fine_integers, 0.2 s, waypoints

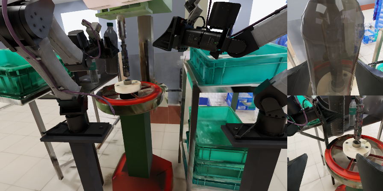R 164 -1 278, 49 83 24, 87 -50 -6, 86. L 337 262 267, 87 -41 29, -39 -91 -10, 68. Camera -404 -5 277, 93 15 -34, 13 -99 -7
16442,-85,27832,-13702,-7217,-16889,8589,33715,26218,26689,16675,-4674,23005,6809

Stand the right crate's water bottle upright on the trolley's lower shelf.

16460,65,27568,-13768,-7352,-16831,8652,35644,29267,25881,17644,-3823,24300,5048
